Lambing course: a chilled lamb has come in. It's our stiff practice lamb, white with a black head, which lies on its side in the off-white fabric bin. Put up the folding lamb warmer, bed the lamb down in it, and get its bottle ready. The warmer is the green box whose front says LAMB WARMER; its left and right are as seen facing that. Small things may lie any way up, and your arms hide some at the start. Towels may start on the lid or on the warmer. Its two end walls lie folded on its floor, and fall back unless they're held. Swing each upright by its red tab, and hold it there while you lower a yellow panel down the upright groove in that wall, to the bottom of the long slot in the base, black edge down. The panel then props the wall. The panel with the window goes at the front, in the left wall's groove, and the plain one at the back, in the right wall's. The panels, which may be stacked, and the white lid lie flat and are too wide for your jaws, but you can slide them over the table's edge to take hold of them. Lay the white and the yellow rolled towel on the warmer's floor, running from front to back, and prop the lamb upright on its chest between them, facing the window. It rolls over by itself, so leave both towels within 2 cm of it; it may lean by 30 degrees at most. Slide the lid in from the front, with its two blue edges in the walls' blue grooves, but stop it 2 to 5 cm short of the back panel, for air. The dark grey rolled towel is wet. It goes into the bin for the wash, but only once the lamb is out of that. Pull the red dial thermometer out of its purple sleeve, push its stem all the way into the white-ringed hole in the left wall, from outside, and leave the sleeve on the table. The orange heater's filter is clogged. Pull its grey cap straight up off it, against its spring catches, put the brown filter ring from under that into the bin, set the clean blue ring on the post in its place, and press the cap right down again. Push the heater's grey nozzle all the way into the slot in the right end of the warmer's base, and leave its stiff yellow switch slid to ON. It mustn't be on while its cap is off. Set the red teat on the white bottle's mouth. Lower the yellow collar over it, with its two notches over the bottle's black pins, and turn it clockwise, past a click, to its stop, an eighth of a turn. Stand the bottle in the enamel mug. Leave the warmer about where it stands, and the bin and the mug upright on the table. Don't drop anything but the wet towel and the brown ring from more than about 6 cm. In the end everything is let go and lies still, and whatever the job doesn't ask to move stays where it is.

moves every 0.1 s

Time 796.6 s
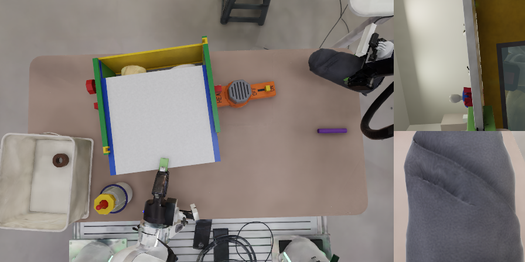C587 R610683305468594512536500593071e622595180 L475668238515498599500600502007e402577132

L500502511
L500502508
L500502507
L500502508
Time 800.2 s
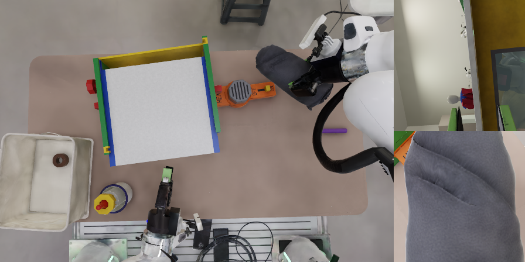C587 R559662294460591511554514583071e607586170 L478668229515499599500600501034e400577129

R477489494499503502490 L503498479
R481490495499503501490 L502500483
R475489495498503502490 L504501480
R464485492498504502490 L507500470
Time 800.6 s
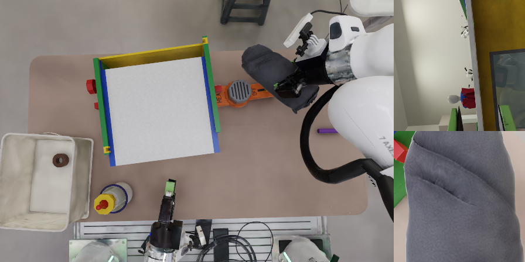C587 R548657292458590511558517580071e604585169 L480668220515499599500600501034e399577127

R478489494499503501490 L503499479
R482491495499503502490 L501499482
R475489495498504503490 L503500479
R465485493499504502490 L506499470
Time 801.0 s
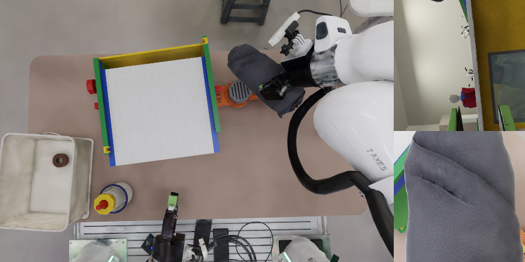C587 R538652289456589511561521576071e602585168 L482668211515499599500600501034e398577125

R477490495 L503498479
R481492496499503501490 L500499494
R476490496498504503490 L499500502
R465485493498503503490
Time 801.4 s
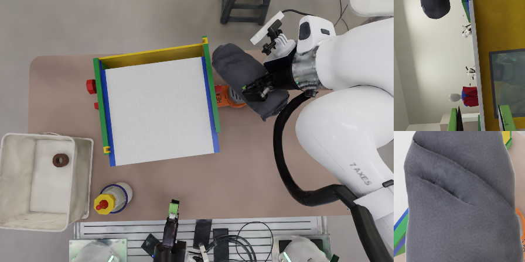C587 R527648287454588511564524573071e600585167 L482668207515499599500600501034e397577124

R477489495
R480491496499503501490
R475490496498504502490
R465486493498504502490
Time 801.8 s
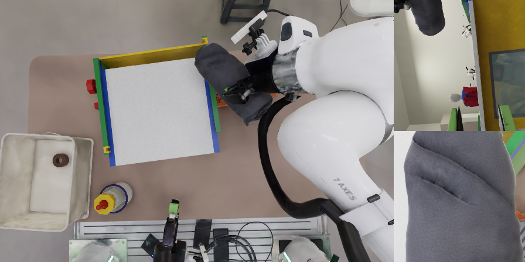C587 R516643284453587511567527569071e598585168 L482668207515499599500600501034e398577124

R478490496499503501490
R480492496499503502490
R474492494498504502490
R463489490498504502490
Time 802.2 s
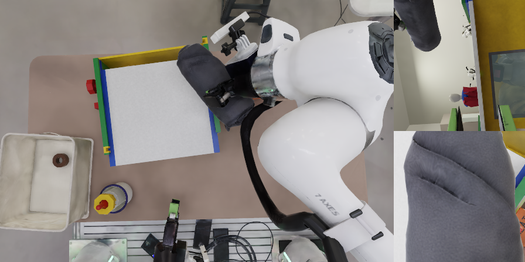C587 R505639281451586512569530565071e596586169 L482668207515499599500600501034e398577124

R477492495
R480495495499503502490
R474495493498504503490e491501500
R463492487499504503490
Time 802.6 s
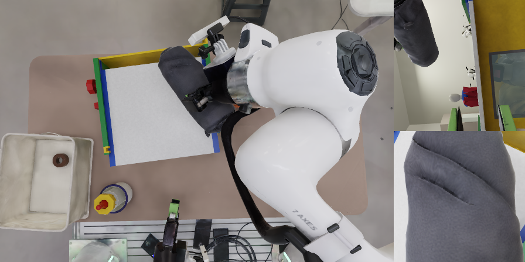C587 R494637277449585512571534561071e594586170 L482668207515499599500600501034e398577124

R476494492
R482496493499503501490
R476498491498504502490
R464496485498504502490
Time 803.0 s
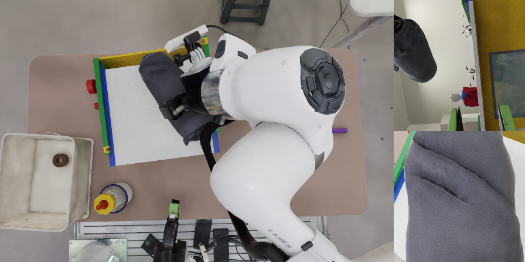C587 R483635273448584513573537557071e591587170 L482668207515499599500600501034e398577124

R477498491499503501490
R481499492499503501490
R475501490499504502490
R464501483499504503490
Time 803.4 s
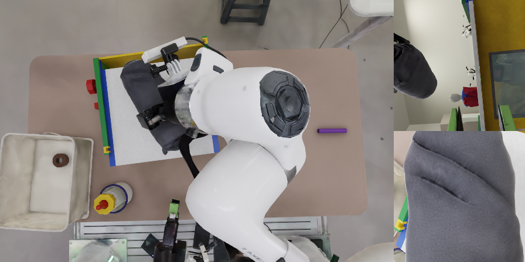C587 R472634268446583514575540552071e588588171 L482668207515499599500600501034e398577124

R477501489499503502490
R483503491499503501490
R477503487499504501490
R465504481499504502490
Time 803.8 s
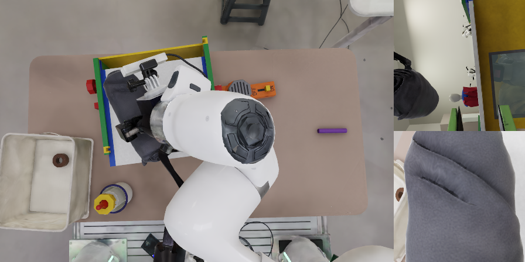C587 R462635261445582515577543548071e585588171 L482668207515499599500600501034e398577124

R478503488499503502490
R482504492499503502490
R478504488499504502490
R467506479499504502490
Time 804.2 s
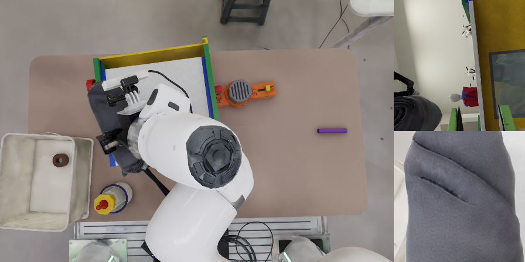C587 R452637255443581516578546543071e582589172 L482668207515499599500600501034e398577124

R479505488
R482504492499503501490
R477504489498504502490
R466506480499504502490
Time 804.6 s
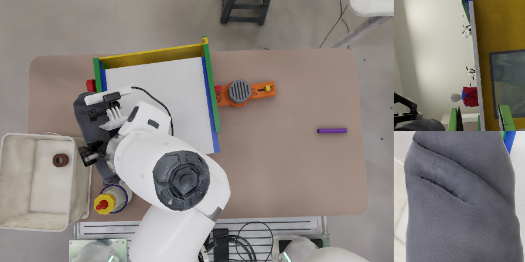C587 R442639249442580516578549538071e578591173 L482668207515499599500600501034e398577124

R478504488
R481503491499503501490
R477504489498504502490
R468507481499504502490
